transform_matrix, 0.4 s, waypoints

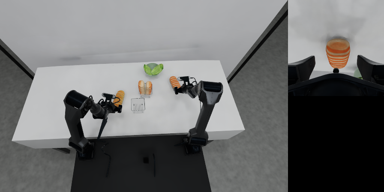R 420 -321 69, 61 14 -78, -22 98 0, 88. L 300 170 70, 61 -18 -77, 27 96 -1, 93. Camera -190 -13 1071, 48 -3 -87, -5 -100 1
right matrix: -0.763 -0.220 0.608 0.420 -0.173 0.976 0.135 -0.321 -0.623 -0.002 -0.782 0.069; gripper: 0.088
left matrix: -0.743 0.273 0.611 0.300 0.207 0.962 -0.178 0.170 -0.636 -0.006 -0.771 0.070; gripper: 0.093

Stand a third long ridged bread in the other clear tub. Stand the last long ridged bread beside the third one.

right matrix: -0.743 -0.233 0.627 0.423 -0.177 0.972 0.153 -0.315 -0.645 0.003 -0.764 0.072
left matrix: -0.741 0.266 0.617 0.300 0.202 0.964 -0.174 0.170 -0.641 -0.004 -0.768 0.071; gripper: 0.094
